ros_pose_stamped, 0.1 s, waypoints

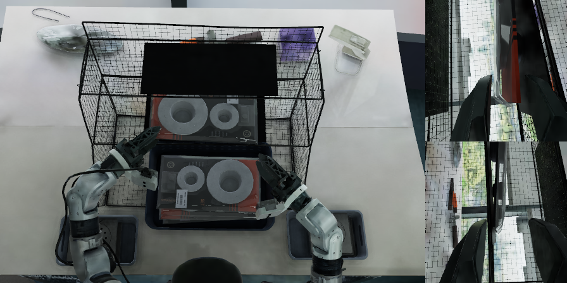R 339 -110 233, 75 66 3, 0 -4 100, 39. L 404 120 244, 69 -72 -9, -2 11 -99, 28. Camera -1 4 1147, 39 -1 -92, -1 -100 1
right_pose: {position: {x: 0.3393, y: -0.1100, z: 0.2335}, orientation: {x: 0.297, y: 0.630, z: 0.659, w: 0.285}}
right_gripper: {position: 0.0393}
left_pose: {position: {x: 0.4043, y: 0.1203, z: 0.2436}, orientation: {x: -0.251, y: 0.695, z: -0.617, w: 0.270}}
left_gripper: {position: 0.0285}

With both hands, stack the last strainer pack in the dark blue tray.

right_pose: {position: {x: 0.3401, y: -0.1105, z: 0.2331}, orientation: {x: 0.304, y: 0.628, z: 0.657, w: 0.284}}
right_gripper: {position: 0.0404}
left_pose: {position: {x: 0.4040, y: 0.1205, z: 0.2429}, orientation: {x: -0.234, y: 0.686, z: -0.638, w: 0.262}}
left_gripper: {position: 0.0000}
